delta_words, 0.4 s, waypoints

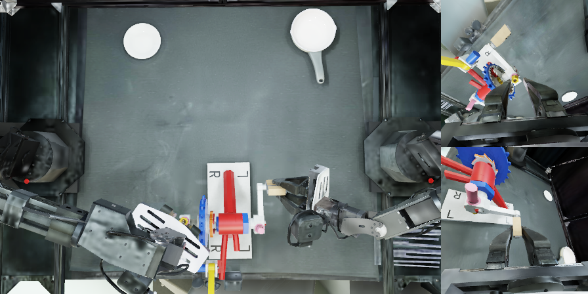R 118 690 -48, -77 58 27, -1 -43 90, 16. L -91 648 -119, 0 100 0, -82 0 58, 28. Camera 832, -1 100 6, 100 1 0

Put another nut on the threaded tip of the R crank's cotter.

R right 0 close 1 L right 5 up 1 near 2 ccw 58 tipright 1 close 1
